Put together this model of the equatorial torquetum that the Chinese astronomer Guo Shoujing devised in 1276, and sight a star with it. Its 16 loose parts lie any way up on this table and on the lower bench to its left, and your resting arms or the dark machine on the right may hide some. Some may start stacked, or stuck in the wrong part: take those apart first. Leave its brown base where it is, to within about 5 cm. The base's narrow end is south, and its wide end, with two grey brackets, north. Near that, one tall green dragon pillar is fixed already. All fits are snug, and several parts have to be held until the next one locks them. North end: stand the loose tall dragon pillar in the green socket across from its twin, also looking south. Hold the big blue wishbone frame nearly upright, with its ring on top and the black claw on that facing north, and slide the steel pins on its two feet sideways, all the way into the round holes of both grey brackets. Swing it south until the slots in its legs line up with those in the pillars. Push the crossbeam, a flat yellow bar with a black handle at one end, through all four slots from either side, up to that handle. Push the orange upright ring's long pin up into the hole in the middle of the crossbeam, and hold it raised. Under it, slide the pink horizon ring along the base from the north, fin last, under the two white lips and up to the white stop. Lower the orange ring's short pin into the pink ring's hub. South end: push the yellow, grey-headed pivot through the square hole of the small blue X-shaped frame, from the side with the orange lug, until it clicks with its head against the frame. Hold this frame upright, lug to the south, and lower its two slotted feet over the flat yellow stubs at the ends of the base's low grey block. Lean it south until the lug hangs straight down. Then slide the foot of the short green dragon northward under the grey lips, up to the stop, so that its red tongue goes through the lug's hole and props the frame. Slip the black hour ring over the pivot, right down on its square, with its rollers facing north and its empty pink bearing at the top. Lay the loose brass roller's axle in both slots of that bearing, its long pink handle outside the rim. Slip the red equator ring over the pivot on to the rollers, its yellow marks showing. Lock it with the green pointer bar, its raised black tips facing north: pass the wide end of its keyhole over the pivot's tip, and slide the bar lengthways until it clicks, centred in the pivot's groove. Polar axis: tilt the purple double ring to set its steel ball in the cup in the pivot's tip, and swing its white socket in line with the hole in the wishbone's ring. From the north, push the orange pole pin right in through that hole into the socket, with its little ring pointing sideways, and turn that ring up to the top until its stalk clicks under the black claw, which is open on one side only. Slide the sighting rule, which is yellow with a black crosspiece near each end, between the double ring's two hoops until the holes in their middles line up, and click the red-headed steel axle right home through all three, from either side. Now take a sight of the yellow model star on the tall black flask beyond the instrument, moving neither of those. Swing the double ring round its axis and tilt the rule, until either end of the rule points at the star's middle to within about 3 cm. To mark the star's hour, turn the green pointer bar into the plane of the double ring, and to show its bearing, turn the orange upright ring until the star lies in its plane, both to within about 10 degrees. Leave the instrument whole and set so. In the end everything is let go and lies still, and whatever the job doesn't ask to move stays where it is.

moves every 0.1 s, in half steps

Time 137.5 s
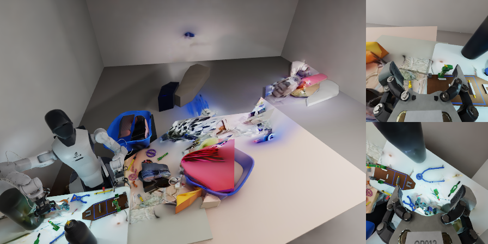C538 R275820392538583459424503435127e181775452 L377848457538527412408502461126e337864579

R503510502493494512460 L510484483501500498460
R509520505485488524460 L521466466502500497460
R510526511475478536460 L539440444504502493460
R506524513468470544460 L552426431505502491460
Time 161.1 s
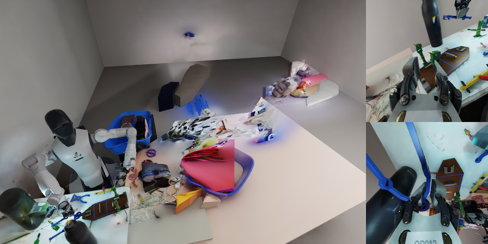C538 R288854414511599490492511599010e228763467 L356866481475494403408531522034e366817604

R571406576489504456490e441422558 L548470487501530479500
R565420593488490455490 L540476489500522484500
R564442614490474459490 L524482491500518488500
R559458623492464463490 L524482491499516490500
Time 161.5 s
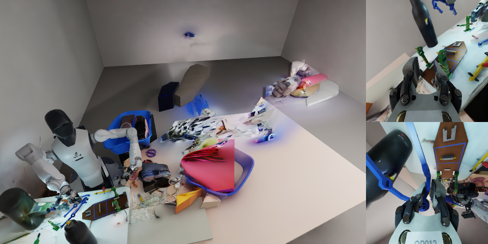C538 R300841429538591485490521597010e218751476 L362862480460499408416539537034e368817601

R569474622499458464490 L522482490501518491500
R579480616505458465490 L525480490500520488500
R592488606511458467490 L533474488500528484500
R601496599515458467490e538528469 L539470486503534480500
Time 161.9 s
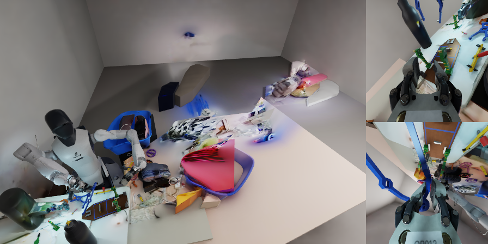C538 R318837454565576505465525590010e216752475 L366860479441507420430546555034e369819594

R608500587520462470490e559544461 L543468484500526484500
R613504581523464474490 L534472486498518487500
R619504573525466475490 L520486491500510493500
R622504570526470476490 L509492494
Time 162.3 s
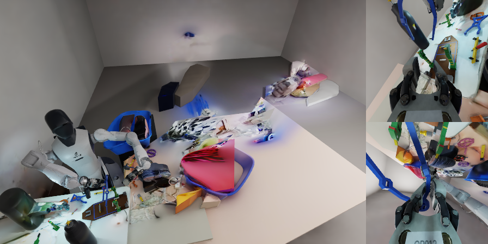C538 R340838468573560533447520582010e230763468 L372856477433512427441550563034e371820586

R614502563522478483490e593576494
R604500556517484487490e588570509
R579498539507490493490
R557498526505496496490
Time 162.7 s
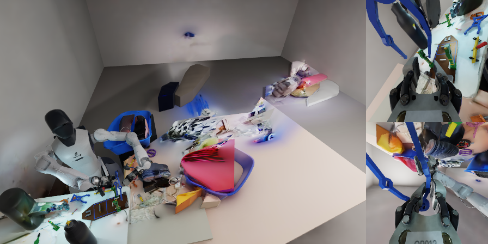C538 R357838477573551546440516578010e244775468 L372856477433512427441550563034e371820586

R529496513
R510500506
hold
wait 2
L487502487502498501500
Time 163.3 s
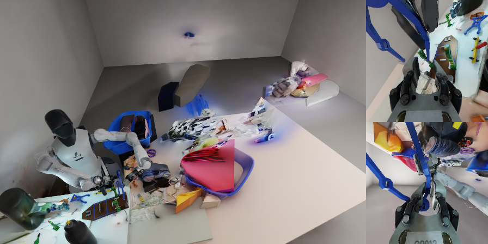C538 R361838479573550546439516578010e247777469 L372856476433512427440550563034e371820585

L474506477
L477506484
L481506486
L483506482
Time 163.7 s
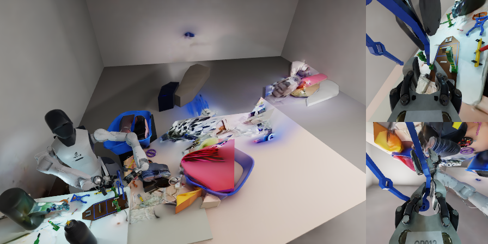C538 R361838479573550546439516578010e247777469 L368857473433512426440550563034e371821584

L480504483
L484504488
L487504490
L488504488
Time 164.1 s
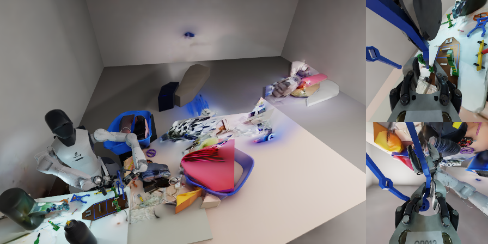C538 R361838479573550547439516578010e247777469 L365857470433512427440550563034e371821583

L490502489
L490502489
L490502489
L494500494502500501466
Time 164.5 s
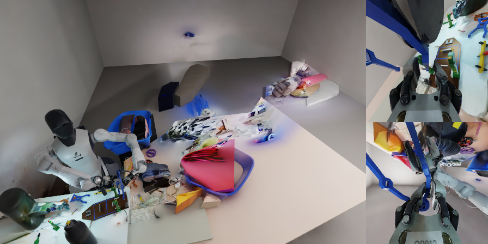C538 R361838479573550546439516578010e247777469 L363858468433512427440549563027e371822582

L497500498502500501466
L500500500500500500478
L500498500500500500490
L500498500500500500490
L500498500500500500490
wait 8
R500500500500500500514
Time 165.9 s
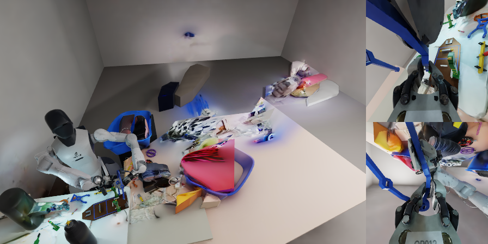C538 R361838479573550546440516578011e247777469 L363858468433512427440549563010e371822582

R500500500500500500512
R500500500500500500510
hold
hold
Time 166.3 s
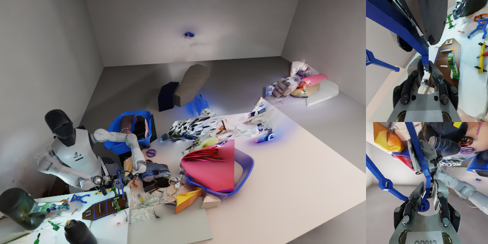C538 R361838479573550546440516578021e246777468 L363857468433512427440549563010e371822582

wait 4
R486492492
R473482483
R464472475
R462472474
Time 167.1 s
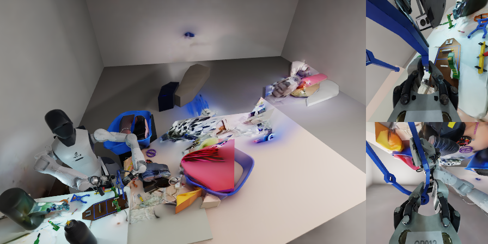C538 R356834476573550547439516578021e243774467 L363857468433512427440549563010e371822582

R468478476
R475482480
R486490489
R494498494
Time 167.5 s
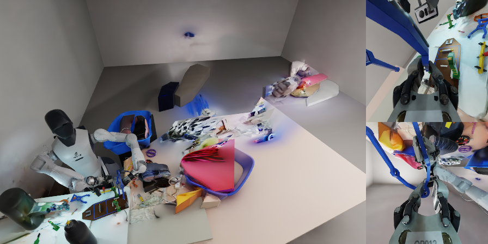C538 R352831474573550547440516578021e239771466 L363857468433512427440549563010e371822582

R497502498
R498502496
R498500496
R499500495
R499500495
R499500495
R499500495
R499500495
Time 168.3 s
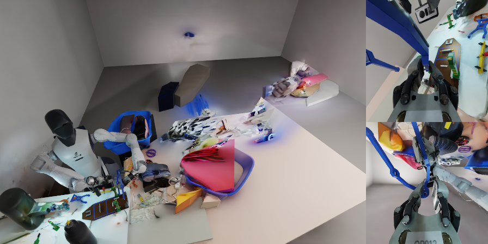C538 R352831474573550547439516578021e238771466 L363857468433512427440549563010e371822582

hold
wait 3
R483480490
R466460479
R453440466
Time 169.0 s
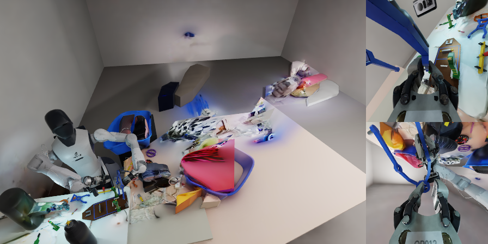C538 R349827471573550547439516578021e235769466 L363857468433512427440549563010e371822582

R445436467
R455448470
R466462479
R482484491
